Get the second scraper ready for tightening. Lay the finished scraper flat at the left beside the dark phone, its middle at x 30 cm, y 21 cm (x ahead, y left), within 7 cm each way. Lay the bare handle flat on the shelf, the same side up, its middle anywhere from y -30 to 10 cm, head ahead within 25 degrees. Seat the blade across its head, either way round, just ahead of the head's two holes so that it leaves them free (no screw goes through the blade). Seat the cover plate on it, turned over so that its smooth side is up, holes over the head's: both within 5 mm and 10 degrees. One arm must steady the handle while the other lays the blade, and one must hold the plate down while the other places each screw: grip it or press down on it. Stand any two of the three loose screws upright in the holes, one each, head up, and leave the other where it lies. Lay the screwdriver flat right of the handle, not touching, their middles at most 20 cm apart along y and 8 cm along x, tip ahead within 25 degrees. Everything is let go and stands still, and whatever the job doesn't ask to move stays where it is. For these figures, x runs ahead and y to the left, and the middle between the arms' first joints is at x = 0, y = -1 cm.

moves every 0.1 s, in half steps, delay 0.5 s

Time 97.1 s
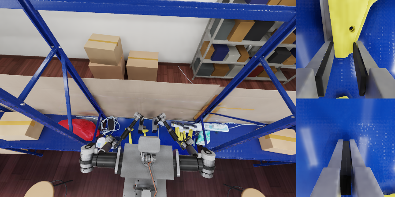C557 R519863374488599499500499400018e590815316 L484862370493600493491493401017e426816319

R492500500502490500500
R494500500500490500500
R494500500500490500500
R494500500500492498500
R494500500500492498500
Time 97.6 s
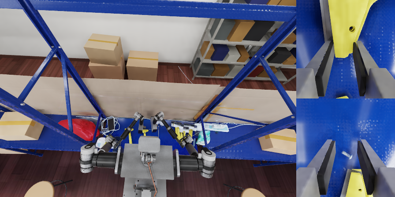C557 R517861374489599498514499401020e588813319 L484862370493600493491493401017e426816319

R494498500500492500500
R496498500500494500500
R496500500
R496500500500494500500
R496500500500492500500
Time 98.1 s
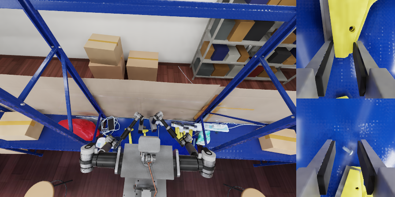C557 R515861374490599497523499403020e588812321 L484862370493600493491493401017e426816319

R496500500500494500500
R494500500500492500500
R494500500500492500500
R496498500500494500500
R496498500500494500500
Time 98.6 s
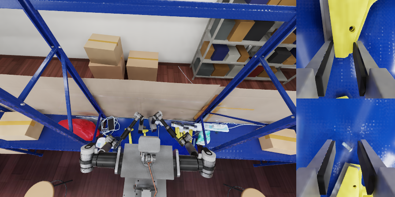C557 R514861374491599496528499404020e587811322 L484862370493600493491493401017e426816319

hold
hold
Re506496508
Re506496508
hold
